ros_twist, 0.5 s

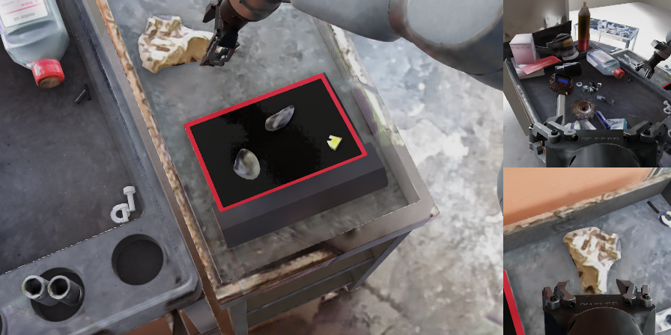R 647 0 -156, 18 39 -90, 97 -23 10, 75. L 291 455 174, 73 -33 -59, -38 -92 5, 102. Camera 79 25 865, 31 -6 -95, -18 -98 0

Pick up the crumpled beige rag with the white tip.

right_twist: {linear: {x: 0.001, y: 0.007, z: -0.014}, angular: {x: 0.00, y: 0.00, z: 0.00}}
right_gripper: {position: 0.074}
left_twist: {linear: {x: 0.000, y: 0.000, z: 0.000}, angular: {x: 0.00, y: 0.00, z: 0.00}}
left_gripper: {position: 0.102}
